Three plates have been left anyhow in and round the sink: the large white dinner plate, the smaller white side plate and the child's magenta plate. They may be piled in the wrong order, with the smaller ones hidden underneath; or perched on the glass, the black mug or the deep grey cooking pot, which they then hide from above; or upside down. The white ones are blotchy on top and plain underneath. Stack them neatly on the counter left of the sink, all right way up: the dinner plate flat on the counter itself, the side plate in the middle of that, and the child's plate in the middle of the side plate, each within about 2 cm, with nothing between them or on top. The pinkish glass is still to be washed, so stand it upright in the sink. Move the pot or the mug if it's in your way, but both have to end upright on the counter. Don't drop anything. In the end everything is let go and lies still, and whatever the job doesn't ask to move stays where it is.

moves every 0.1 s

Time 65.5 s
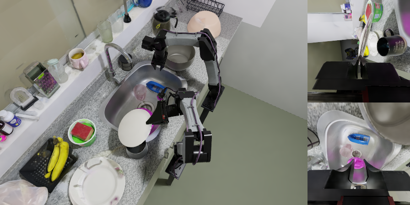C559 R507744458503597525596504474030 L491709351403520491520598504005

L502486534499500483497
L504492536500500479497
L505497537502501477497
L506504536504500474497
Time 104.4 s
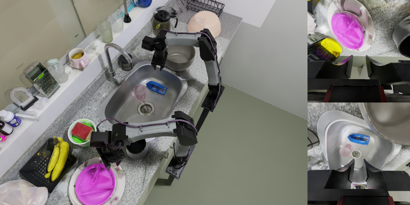C559 R507744458503597525596504474030 L452732306466593483578538550044

done
